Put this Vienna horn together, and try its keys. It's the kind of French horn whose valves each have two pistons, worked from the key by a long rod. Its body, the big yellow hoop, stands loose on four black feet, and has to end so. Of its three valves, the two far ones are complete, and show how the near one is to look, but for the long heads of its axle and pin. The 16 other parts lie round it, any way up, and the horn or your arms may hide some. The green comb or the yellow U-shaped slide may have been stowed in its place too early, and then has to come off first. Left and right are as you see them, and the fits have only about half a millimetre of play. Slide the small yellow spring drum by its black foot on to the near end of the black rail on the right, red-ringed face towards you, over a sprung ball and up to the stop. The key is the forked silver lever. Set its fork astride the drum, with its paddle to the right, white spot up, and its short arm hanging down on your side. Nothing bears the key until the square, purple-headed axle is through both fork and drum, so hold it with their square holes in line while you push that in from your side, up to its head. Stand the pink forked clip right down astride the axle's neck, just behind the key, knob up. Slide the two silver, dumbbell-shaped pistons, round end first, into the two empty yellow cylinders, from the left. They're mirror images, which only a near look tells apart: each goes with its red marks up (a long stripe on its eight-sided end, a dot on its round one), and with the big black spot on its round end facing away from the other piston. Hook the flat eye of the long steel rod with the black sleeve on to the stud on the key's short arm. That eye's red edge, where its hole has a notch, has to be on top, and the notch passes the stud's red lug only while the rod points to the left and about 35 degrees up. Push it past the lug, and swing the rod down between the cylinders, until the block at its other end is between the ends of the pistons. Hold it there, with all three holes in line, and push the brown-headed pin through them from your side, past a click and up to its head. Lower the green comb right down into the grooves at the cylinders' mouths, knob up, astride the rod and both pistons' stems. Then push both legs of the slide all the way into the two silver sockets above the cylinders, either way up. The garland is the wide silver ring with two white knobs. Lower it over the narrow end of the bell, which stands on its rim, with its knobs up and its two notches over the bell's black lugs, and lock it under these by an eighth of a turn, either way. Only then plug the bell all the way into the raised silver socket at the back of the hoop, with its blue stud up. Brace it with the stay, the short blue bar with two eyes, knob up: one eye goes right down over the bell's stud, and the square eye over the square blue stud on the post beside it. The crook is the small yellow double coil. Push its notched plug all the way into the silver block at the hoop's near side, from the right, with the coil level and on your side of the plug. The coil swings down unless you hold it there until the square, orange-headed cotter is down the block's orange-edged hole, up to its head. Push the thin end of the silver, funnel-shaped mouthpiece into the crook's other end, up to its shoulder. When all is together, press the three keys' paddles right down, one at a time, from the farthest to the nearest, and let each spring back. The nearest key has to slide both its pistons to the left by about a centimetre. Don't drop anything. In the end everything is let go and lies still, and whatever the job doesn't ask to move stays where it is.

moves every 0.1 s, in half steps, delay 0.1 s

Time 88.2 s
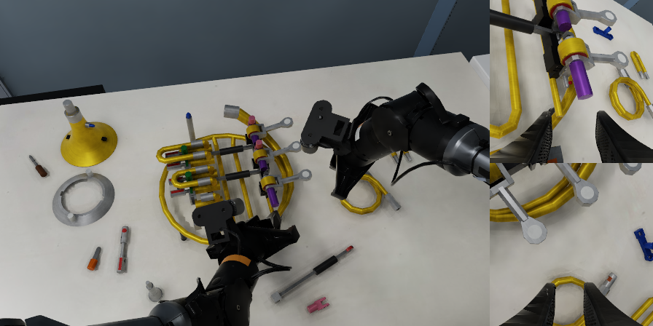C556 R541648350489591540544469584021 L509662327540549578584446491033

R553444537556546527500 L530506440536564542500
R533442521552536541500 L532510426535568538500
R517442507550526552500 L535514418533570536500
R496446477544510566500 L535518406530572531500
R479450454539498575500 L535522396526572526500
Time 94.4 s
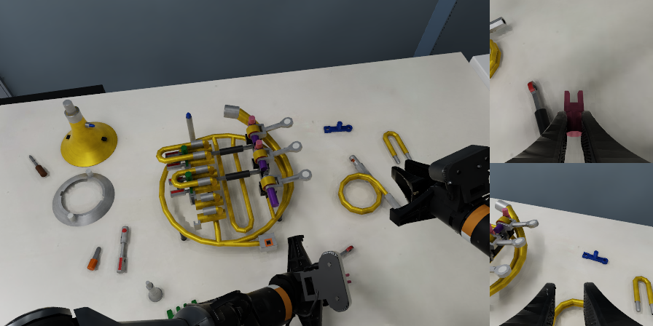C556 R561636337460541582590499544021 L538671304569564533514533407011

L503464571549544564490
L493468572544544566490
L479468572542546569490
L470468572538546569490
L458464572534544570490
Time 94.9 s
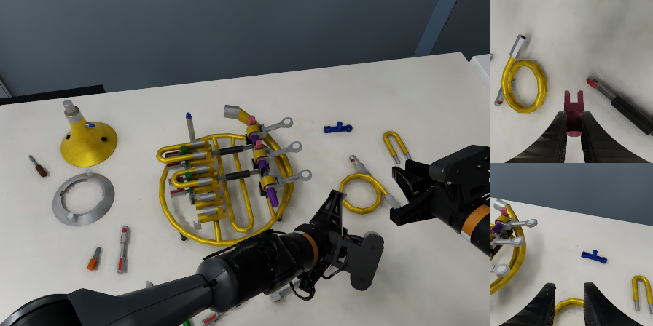C556 R561636338461541582590499543021 L539663320549578538465558427011

L448460575531544572490
L429458576529544575490
L417454576526542579490
L406456570520540578490
L399458565516536577490
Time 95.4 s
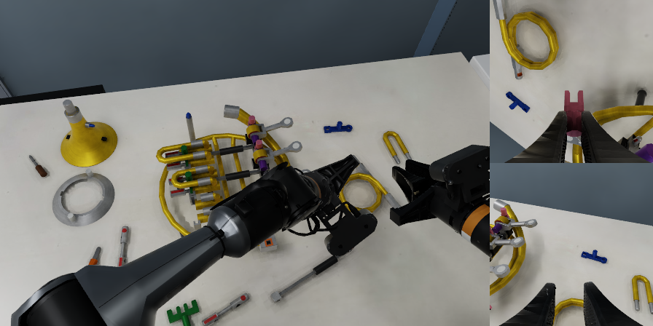C556 R561636338461541582590500543021 L529653336522587545421543456011

L401466553509532570490
L406474544506526564490
L424496531502520551490
L440514521500514540490
L464526511498508524490
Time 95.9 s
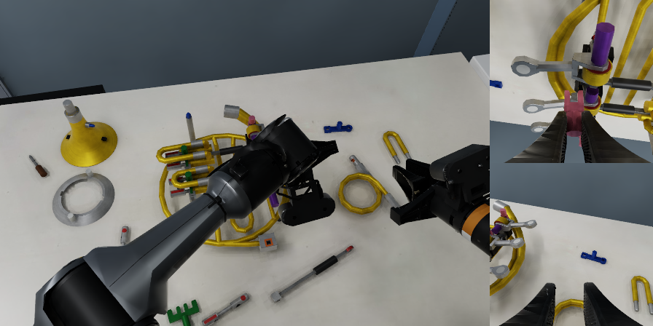C556 R562636338461541583590500543021 L513648347496587549403508476011

L479530505498504514490
L488520500499500506490
L492512499
L492508499
L492504499
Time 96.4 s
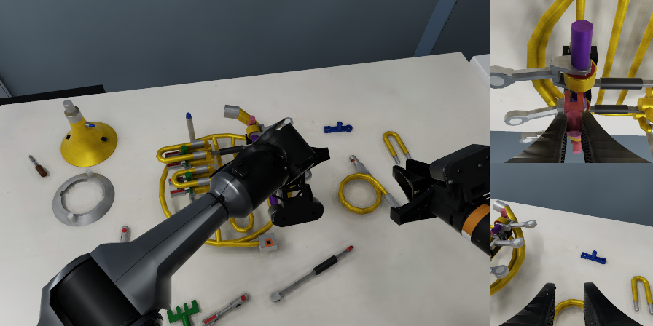C556 R562636338461541583590500543021 L510652348491587549402502479011

L492502497
L492502499
L494502499
L494500499
L494500497
L496500497
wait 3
L493498503
L491496509502500502490
L493496509
L495496507
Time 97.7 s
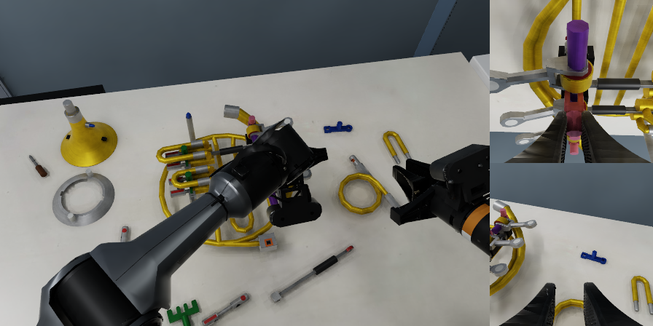C556 R562636338461541583590500543021 L509652348490587549402501478011

L499496504
L502496502
L504496503
L504496503
L504496503
L504496503
L504496503
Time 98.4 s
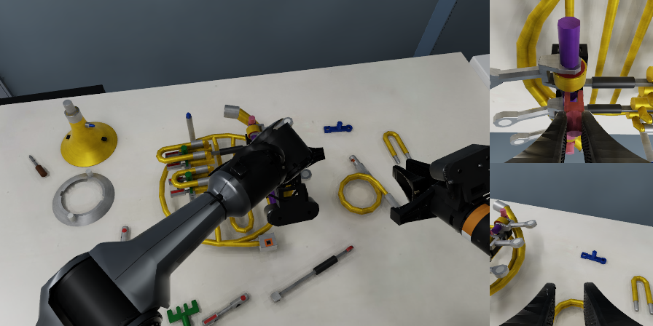C556 R562636338461541583590500543021 L508652348489587548402500478011

L502498502
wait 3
L504500501
L508498499
L508498499
hold
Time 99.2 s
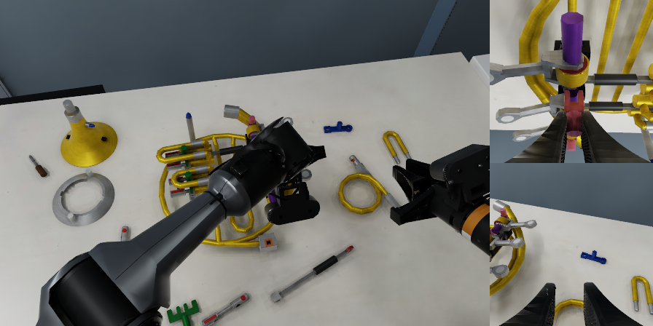C556 R562636338461541583590499543021 L509651349489586549402501478011

L500506498
L498506498
L498506498
L498506498
L498504498
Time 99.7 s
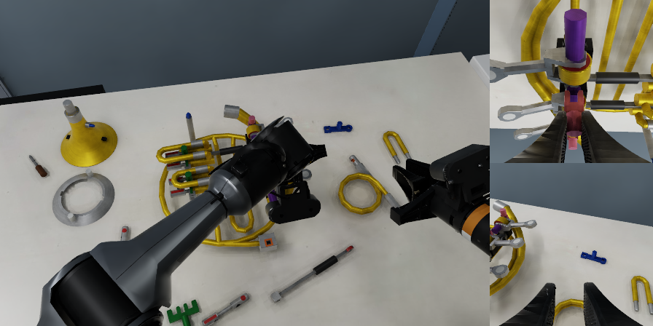C556 R562636338461541583590499543021 L509651349490586549402501478011

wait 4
L500502500500502502490
L500504500
L502506500
L502506500
L502506498
L503506496
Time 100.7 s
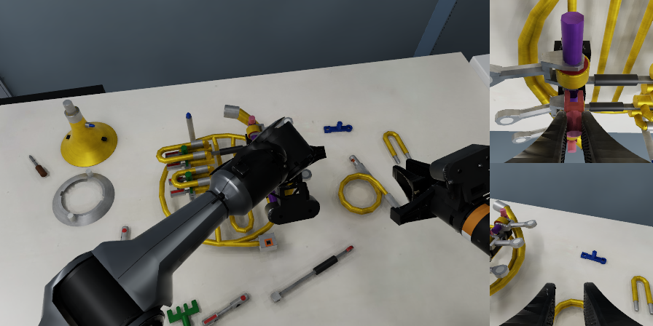C556 R562636338461541583590499543021 L508652349489586549402500478011

L503506496
L505504497
L507502497
L506500499
L506500499
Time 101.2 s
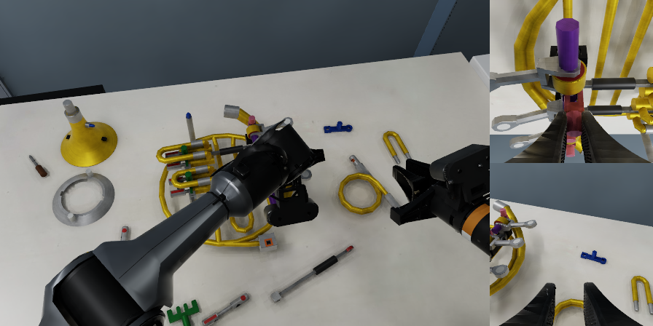C556 R562636338461541583590499543021 L508653349488587548402498478011

L506500499
L504504501
L502504502503498496490
L502504502
L500504502
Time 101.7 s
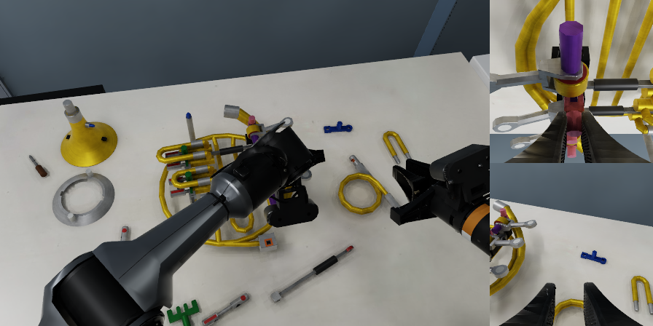C556 R562636338461541583590499543021 L508654349488586549402499479011

hold
hold
hold
hold
hold
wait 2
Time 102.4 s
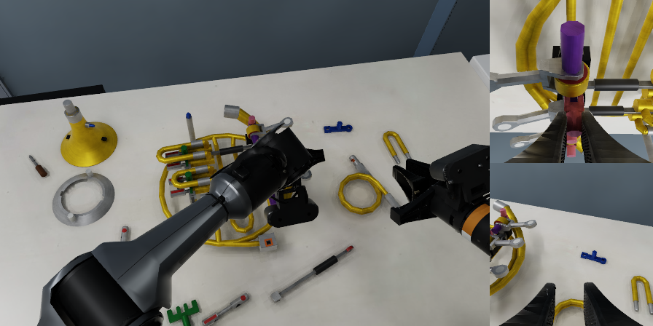C556 R562636338461541583590499543021 L508654349489586550402500478011

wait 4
L500500498
L500498498
L500502498
L500504498
L500508498
L500510498
L500514498
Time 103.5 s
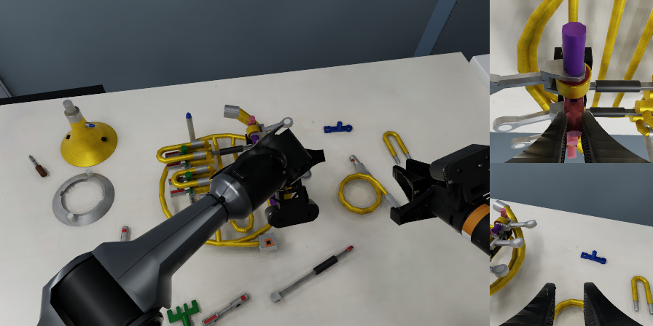C556 R562636338461541583590499543021 L509655349489586550403500478011

L500516500
L498516500
L498514500
L498508500
L498504500
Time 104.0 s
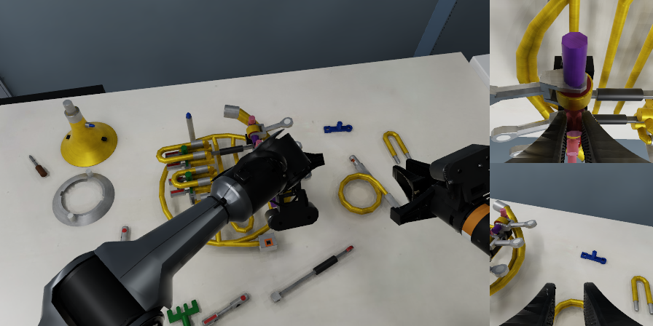C556 R562636338461541583590499543021 L509657349489586549403501478011

hold
hold
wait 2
L500502500500502502520
L500502500500502502520
L500502500500502502515
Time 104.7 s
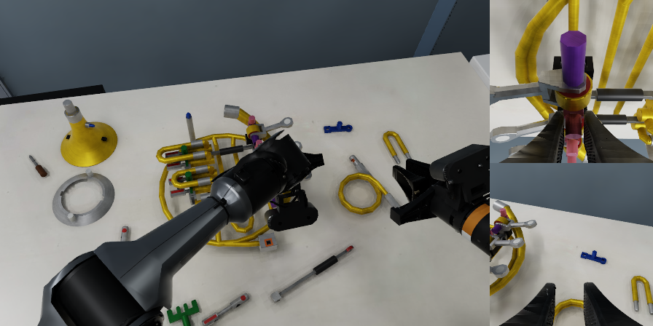C556 R562636338461541583590499543021 L508657349489586550402500478022

hold
L502494502
L502494502
L502494502
L503488496
L503480492
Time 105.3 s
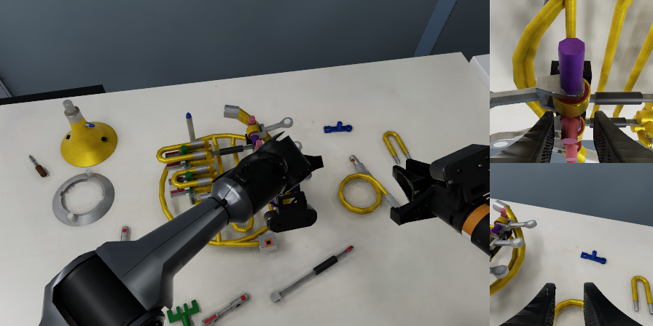C556 R562636338461541583590499543021 L508658349488586549402499478030

L506466485
L510450477501498496500
L509454481
L506466489
L505482495
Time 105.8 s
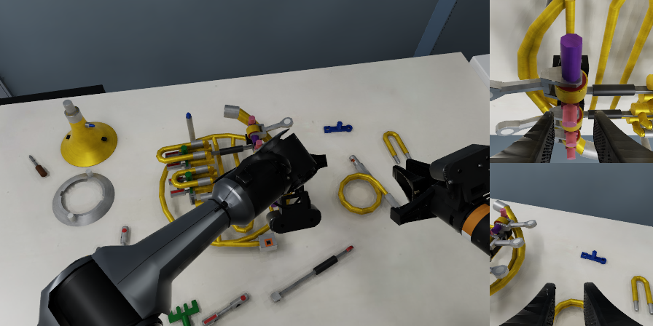C556 R562636338461541583590499543021 L509654346488586549402499478030

L503488494
L503490494
L505490495
L505490497
L503494496
L503496496
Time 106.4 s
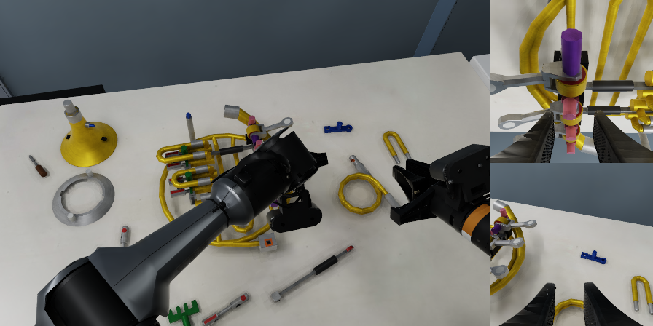C556 R562636338461541583590499543021 L509652346488586550402499478030

hold
hold
hold
hold
L486498500499488496513
L472494500498476490513
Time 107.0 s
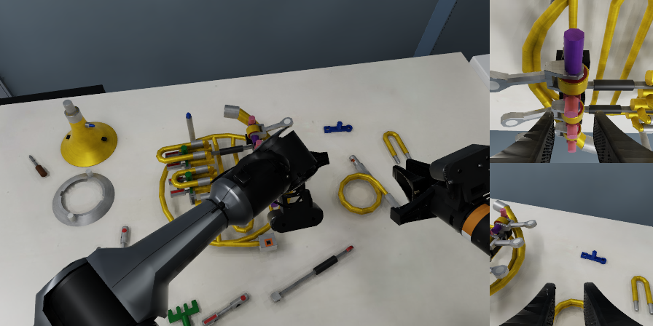C556 R562636338461541583590499543021 L509651346489586550403500478033

L452494498495458481507
L438498496494446475500
L422504496492434470500
L414508495491426468500
L414510491493422467500
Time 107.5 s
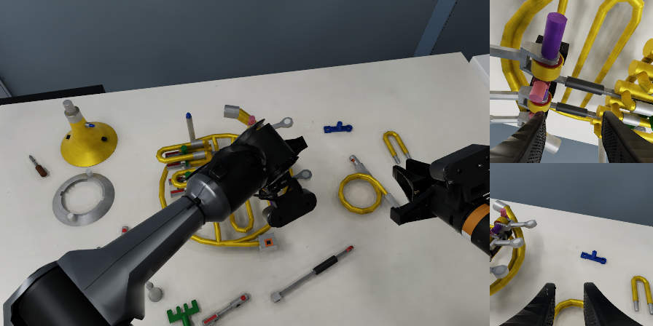C556 R562636338461541583590499543021 L500650344487589544415513449043

L415510489493420465500
L417512485495418465500
L422512484495418465500
L424514480497418467500
L424514478497418467500
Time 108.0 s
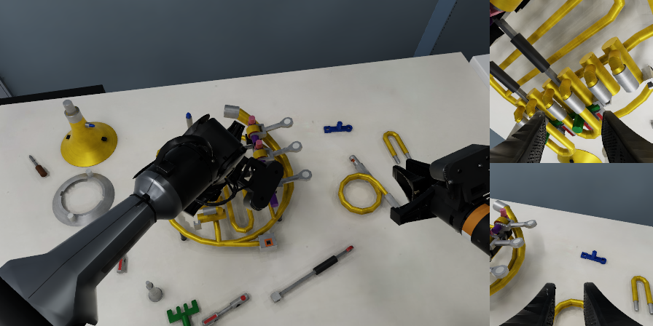C556 R562636338461541583590499543021 L483651340486594532459524412043

L425516474497416467500
L427516474497416469500
L430518471499416469500
L432520467498416471500
L435520463500416472500
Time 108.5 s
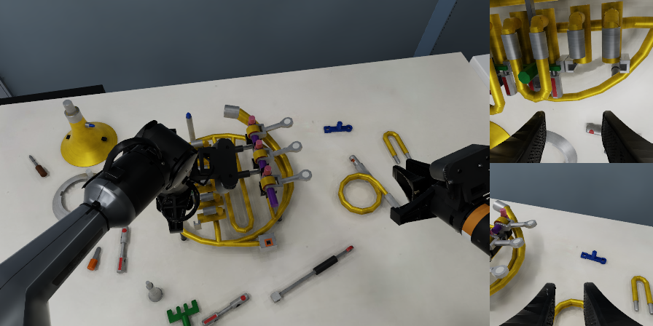C556 R562636338461541583590499543021 L468653334489597523518525405043

L437522464500414474500
L439524462500414474500
L439526460500414474500
L442528456500414476500
L444528455499414478500
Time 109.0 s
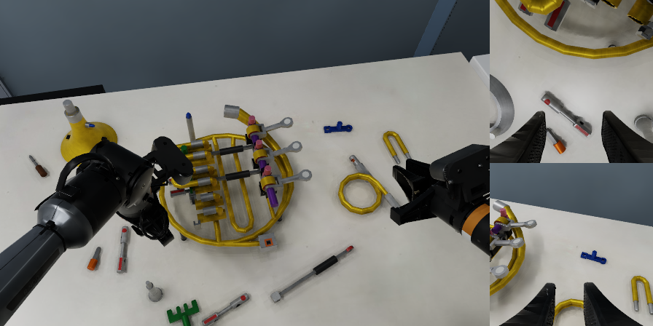C556 R562636338461541583590499543021 L455657325493598517571517432043

L449532453501416478500
L451534454501416480500
L458536459501424482500
L463536464501432484500
L472542471502444488500
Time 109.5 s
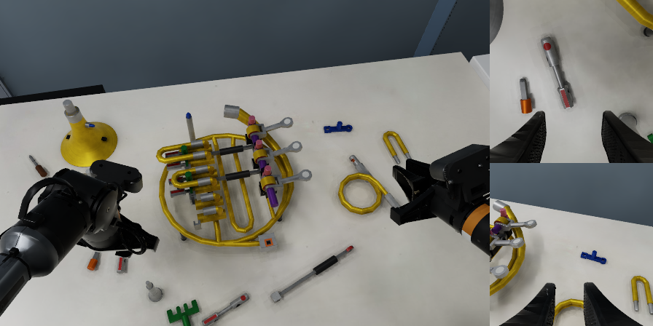C556 R562636338461541583590499543021 L445663315497599513598506480043

L475548476502452490500
L485562490501470494500
L492572501501484496500
L497556506502492498500
L495536505
